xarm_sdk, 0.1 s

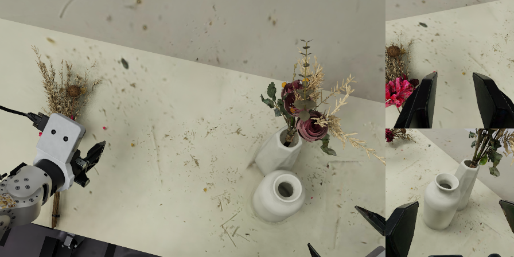R 249 -183 185, 65 68 -35, 76 -61 21, 82. L 306 210 135, 76 -21 -62, -27 -96 0, 34. Camera 137 -1 844, 30 8 -95, 24 -97 0
right.set_servo_cartesian([249.4, -183.3, 185.4, 148.4, -65.8, 80.3])
right.set_gripper_position(850)
left.set_servo_cartesian([306.4, 210.3, 134.7, 179.9, -51.8, -15.4])
left.set_gripper_position(350)

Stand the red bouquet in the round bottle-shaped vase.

right.set_servo_cartesian([249.4, -183.4, 185.3, 148.4, -65.8, 80.3])
left.set_servo_cartesian([296.3, 241.7, 125.3, 183.6, -45.9, -11.5])
left.set_gripper_position(360)
